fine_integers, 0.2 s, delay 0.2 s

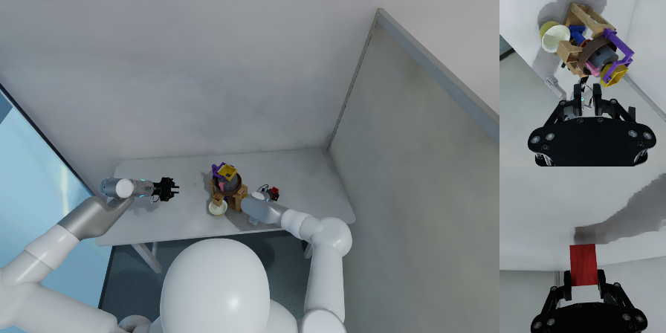R 645 -199 60, 63 -40 -67, 55 83 1, 32. L 518 215 289, 46 -46 -76, 84 -6 54, 13. Camera -57 -51 1142, 63 -3 -78, -3 -100 1
64490,-19856,6023,6733,22192,-2811,3182,51832,21461,28862,18871,15419,933,1260

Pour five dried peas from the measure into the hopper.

64618,-20211,4664,6671,22108,-2932,0,51828,21458,28875,18872,15421,927,1169
